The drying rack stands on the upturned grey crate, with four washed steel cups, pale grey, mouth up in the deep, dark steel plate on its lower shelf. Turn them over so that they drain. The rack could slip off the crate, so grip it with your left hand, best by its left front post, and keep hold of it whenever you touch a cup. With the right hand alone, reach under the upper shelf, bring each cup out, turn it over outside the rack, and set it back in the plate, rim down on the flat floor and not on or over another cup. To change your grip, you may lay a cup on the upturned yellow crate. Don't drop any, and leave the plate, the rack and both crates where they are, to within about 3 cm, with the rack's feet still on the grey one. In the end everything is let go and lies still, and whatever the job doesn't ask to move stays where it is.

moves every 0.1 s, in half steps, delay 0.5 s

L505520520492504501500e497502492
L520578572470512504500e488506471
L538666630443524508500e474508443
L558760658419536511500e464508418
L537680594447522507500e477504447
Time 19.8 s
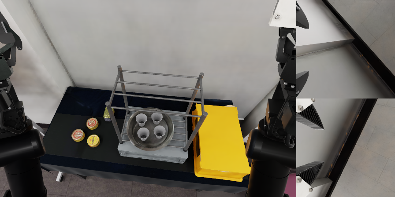C555 R571504321502407537588483455083e579649240 L412531328486415551580520556083e414653242

L540724571440526504500e473498439
L568844557409544500500e459490411
L539764533434526501500e475492433
L538760481435528499500e473484435
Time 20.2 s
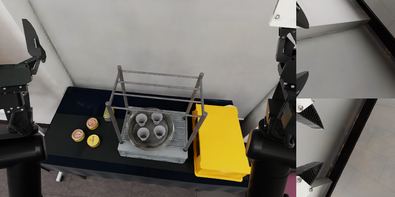C555 R571504321502407537588483455083e579649240 L420562350502440580587541529083e410654233

L560838423410542490500e460472417
L527754436434524493500e475480439
L523700406444522492500e477476449
L535722362433528485500e470468442
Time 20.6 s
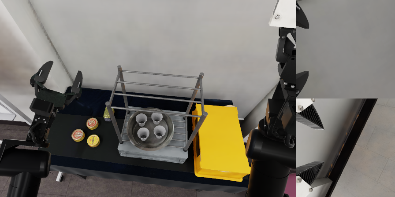C555 R571504321502407537588483455083e579649240 L429609361520479596588546492083e404653219

L521720348434522487500e474468441
L512620399460512491500e483478468
L501542462486504498500e492492489
L501508492
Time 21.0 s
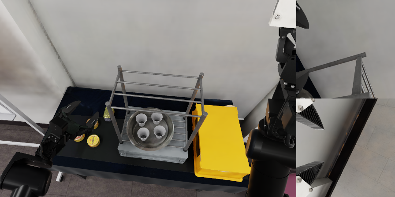C555 R571504321502407537588483455083e579649240 L438661348542522588584528453083e398650207

hold
hold
hold
L511492509
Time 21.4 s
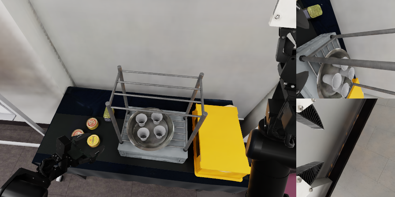C555 R571504321502407537588483455083e579649240 L442694325555547569578501437083e394644198

L522482515
L543462530502500500460
L556454539500500500460
L564446542502502498464
L562446542502502500479
L556452539502502500494
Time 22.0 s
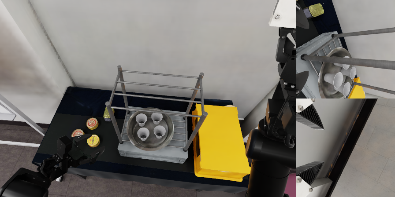C555 R571504321502407537588483455083e579649240 L443694325555548568578500437083e394645199

L556454537
L540468527
L528476516
L513488508500500500460
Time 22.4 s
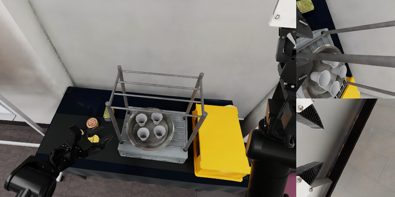C555 R571504321502407537588483455083e579649240 L453686333555548568578500437046e396648207

L508494503500500500460
L504498499500500500468
L498498502500498500484
L498498502500500500483
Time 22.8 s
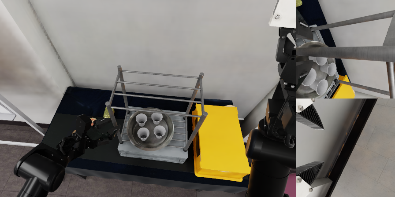C555 R571504321502407537588483455083e579649240 L462679339556547568577501437044e398650216

L500498502500500500483
hold
hold
hold
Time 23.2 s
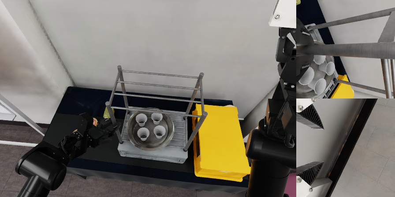C555 R571504321502407537588483455083e579649240 L464678340556548568577500437018e399651217

hold
R489512508498496500500e503502494
R455548526488486500500e514510472
R410604551476470501500e527518444
R370666568460458503500e539520416
R341730576442450506500e546518393
R327790562429446512500e552508378
R391694531453466509500e533502421
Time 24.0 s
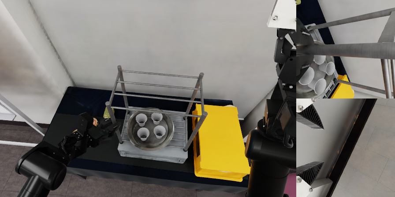C555 R569506322501408539589483458083e580649238 L464678340556548568577500437018e399651217

R392722507445468510500e533492419
R371802475420460521500e546480395
R398734478439472510500e532484423
R411728440439476510500e530476427
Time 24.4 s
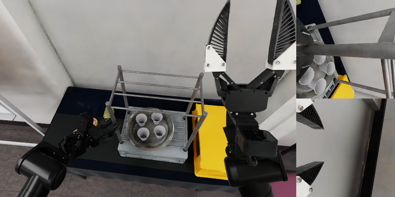C555 R544541335491423564598482492083e587652223 L464678340556548568577500437018e399651217

R403772394420474517500e539462418
R426704417441480508500e526472440
R444658405450484507500e522472453
R448656390447488509500e522470455
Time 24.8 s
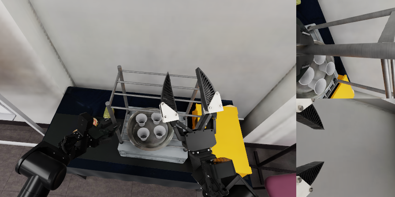C555 R521591337478456587597496523083e595650205 L464678340556548568577500437018e399651217

R456632403456490506500e517474465
R480552454482494502500e508488485
R496510488
hold
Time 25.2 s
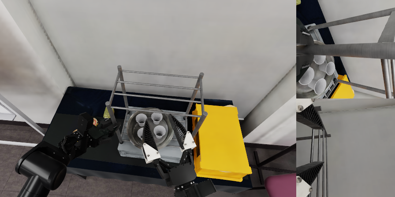C555 R506633322467493594593516533083e600645192 L464678340556548568577500437018e399651217

hold
hold
R503522510496504499500e493508505
R513582535485512492500e473530522
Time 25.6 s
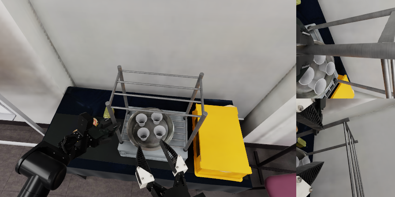C555 R499653308462513592590527533083e603641187 L464678340556548568577500437018e399651217

R516650560470520484500e446556548
R508684572462524477500e424570577
R486676571462520473500e409568603
R462650562464512471500e401556619
R453604553472506470500e406536620
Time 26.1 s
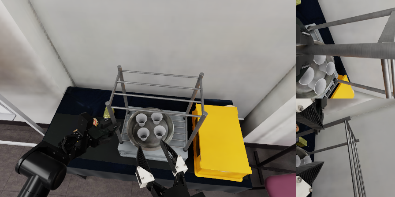C555 R500657309464517592591527530083e601643189 L464678340556548568577500437018e399651217

R453558541482500472500e421518604
R464524529491498481500e447506570
R482502519497498492500e476502532
R493498507
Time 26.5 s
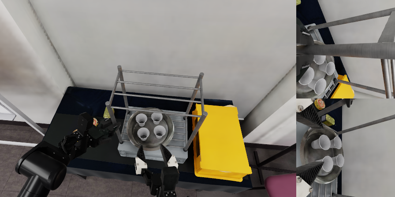C555 R501696320484548586598516510083e588654203 L464678340556548568577500437018e399651217

hold
hold
hold
hold
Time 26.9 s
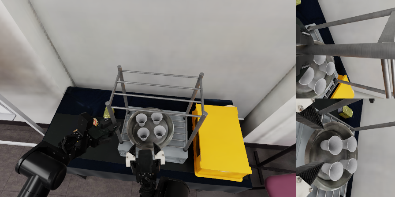C555 R494708325493561579600501508083e575658219 L464678340556548568577500437018e399651217

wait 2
R500506512502500500484
R499512522502500500484
R501512520500502500486
R501512520500502500493
R499514524
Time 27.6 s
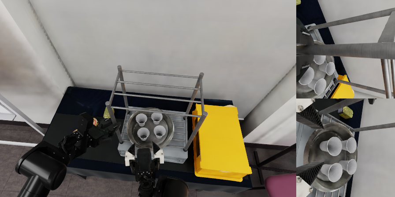C555 R494708326493561579600500508083e574659220 L464678340556548568577500437018e399651217

R500516526
R499514524
R499514524
R502514526e499494522
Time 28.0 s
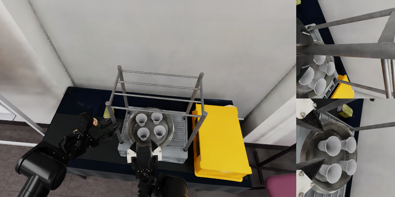C555 R493710329494561579600500508068e572659222 L464678340556548568577500437018e399651217

R502514526e499492524
R499514524
R499516522
R497516523
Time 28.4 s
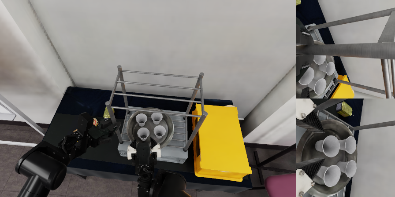C555 R493714334494561579600500508067e571658224 L464678340556548568577500437018e399651217

R498510516
R499506510
R499502504500500500460
R500500502500500500460e508494511
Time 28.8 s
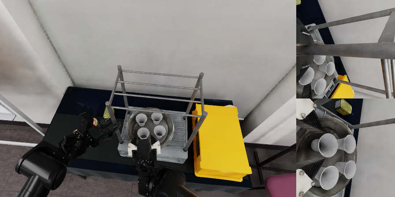C555 R493717339494561579600500507067e570658227 L464678340556548568577500437018e399651217

R500498500500500500460e510494513
R504500501500500500460
R504490499500500500460
R503482495500500500460
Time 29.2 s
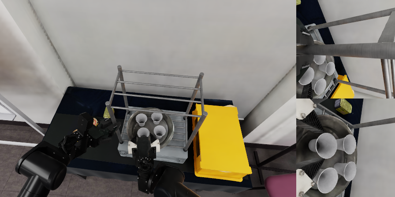C555 R493719341494561579600500507064e568657229 L464678340556548568577500437018e399651217

R503464490
R504452487
R507440481502496502490
R515434476502494502490
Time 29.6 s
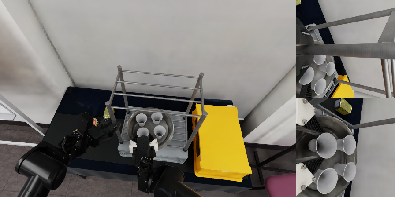C555 R492719341494561579600500507052e569657231 L464678340556548568577500437018e399651217

R521448477
R518464481502496500490
R510484486e528488500
R505494495e517492504
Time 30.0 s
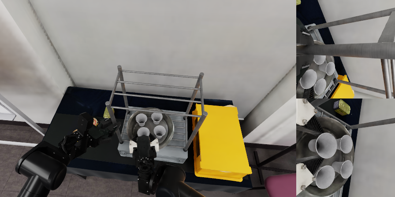C555 R493712339493561579600500508052e572656230 L464678340556548568577500437018e399651217

hold
hold
hold
hold
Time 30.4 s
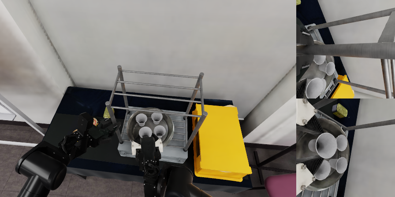C555 R496703335491560579599500511052e578654229 L464678340556548568577500437018e399651217

hold
hold
R509498491500496500490
R518494483500494500490
R524494481502492500490
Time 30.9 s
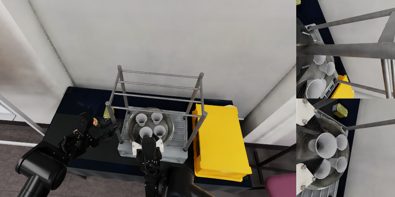C555 R496703334491560579599500511052e580653230 L464678340556548568577500437018e399651217

R522492481502492500490
R520494483
R520498483498496500490
R522502481498494500490
R528500484498494498490
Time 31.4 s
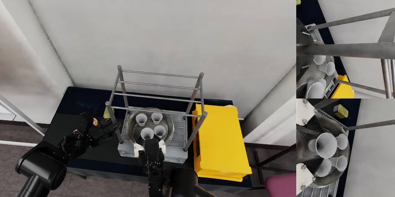C555 R499701332487560579599501515052e584652228 L464678340556548568577500437018e399651217

R526502482
R524500487498496500490
R524502485496496501490
R528502486496496499490
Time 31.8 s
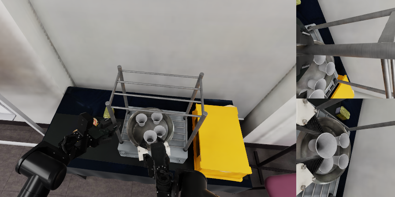C555 R502701329485560579598501518052e590650226 L464678340556548568577500437018e399651217

R526502486494496499490
R528504486494498499490
R525500491498498498490
R523502489495498497490
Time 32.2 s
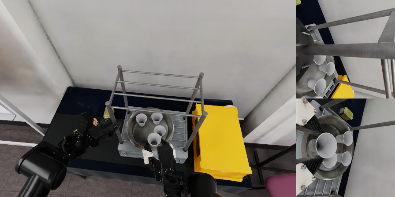C555 R507701325483561577598501522052e596646223 L464678340556548568577500437018e399651217

R524506487494496497490
R529502490496498499490
R531502490494498499490
R523502489494498499490
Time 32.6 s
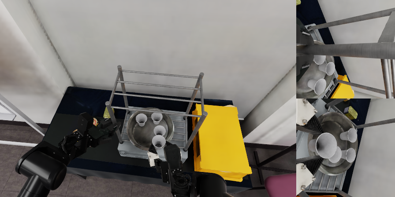C555 R512701323481564574597501524052e602642222 L464678340556548568577500437018e399651217

R525500492495498497490
R525504491494498497490
R527504490494498497490
R529502492494498497490
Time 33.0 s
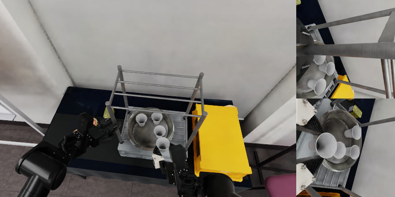C555 R517703319481568571597501525052e606639220 L464678340556548568577500437018e399651217

R525502492
R525502494496500499490
R525504489492500499490
R527504490492498497490
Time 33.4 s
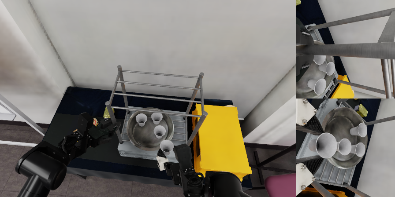C555 R522704317481572567596501527052e609635220 L464678340556548568577500437018e399651217

R529502494494498497490
R525502494494500497490
R527504494494500497490
R529506494494500497490
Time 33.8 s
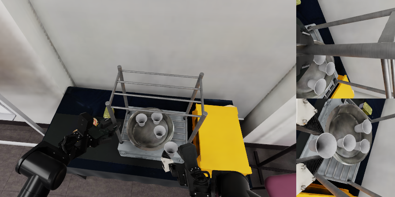C555 R527705314481576562596501527052e613631219 L464678340556548568577500437018e399651217

R533506493494500497490
R531506494494500497490
R528506496494500497490
R528506496494500497490
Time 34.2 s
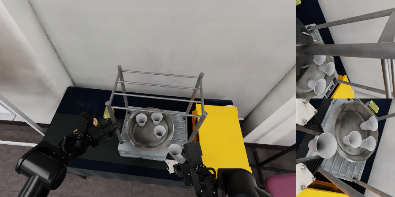C555 R531706312482579559596501528052e615628219 L464678340556548568577500437018e399651217

R530504496494500497490
R534506495492500497490
R532506498492500497490
R532504500494502497490
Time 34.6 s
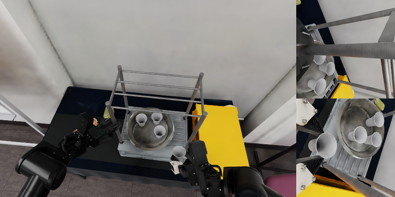C555 R536707310483582554596501528052e617624219 L464678340556548568577500437018e399651217

R532504500494502497490
R532508498494502497490
R532506500494502497490
R530506498492502497490
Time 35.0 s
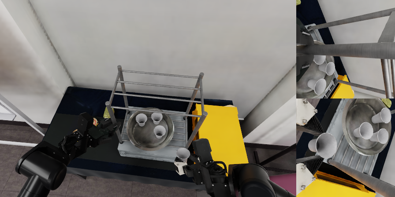C555 R541708308484586549596501529052e619622219 L464678340556548568577500437018e399651217

R533506502492502497490
R535506503494502497490
R531506502494502499490
R531506502494502499490
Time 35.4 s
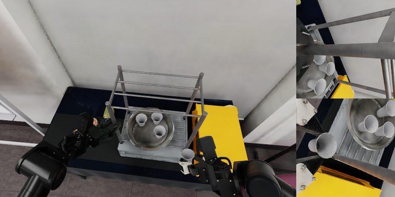C555 R547710306486588545596501528052e620619219 L464678340556548568577500437018e399651217

R533506504494502497490
R533506506494504497490
R531506506494504497490
R525506505494502499490
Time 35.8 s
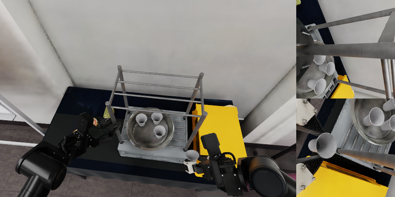C555 R553711306488591540596501527052e620618220 L464678340556548568577500437018e399651217

R525506507494504499490
R525506509492504499490
R528508510494504499490
R528508510494504499490
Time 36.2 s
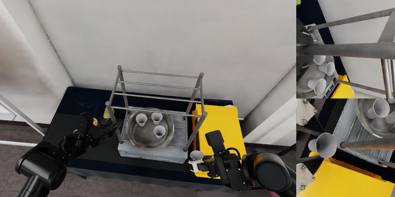C555 R559713305490593535597501526052e620617221 L464678340556548568577500437018e399651217

R523508505494504499490
R521508509494504499490
R525510509494504499490
R527510508494504499490
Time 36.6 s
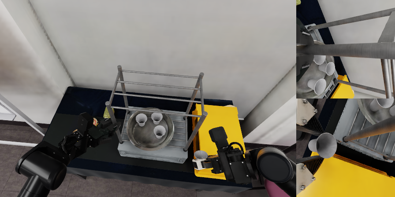C555 R564714306492595531597501523052e620617223 L464678340556548568577500437018e399651217

R525510507494504499490
R519510505494504501490
R517512506494504501490
R521516505494502499490
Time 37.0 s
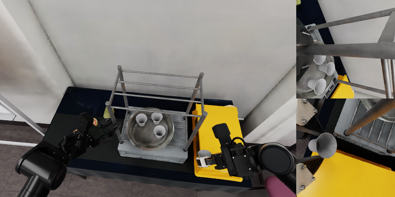C555 R569716307494596527598501521052e619617225 L464678340556548568577500437018e399651217

R521518505494502499490
R523516507496504501490
R519514505496504501490
R519518503
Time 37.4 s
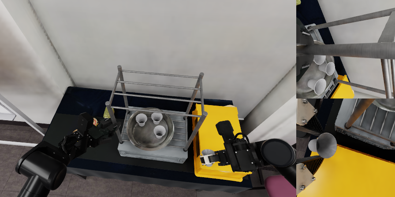C555 R575718308495597523598501518052e618617228 L464678340556548568577500437018e399651217

R515524504496500501490
R514526500
R514526500496502499490
R510520499
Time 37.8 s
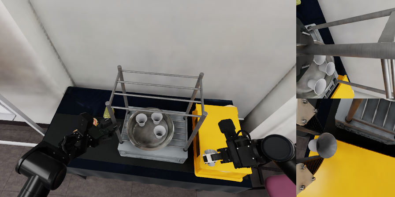C555 R579721309496598519599501516052e617618230 L464678340556548568577500437018e399651217

R501518508
R496518517
R492518517
R494520515
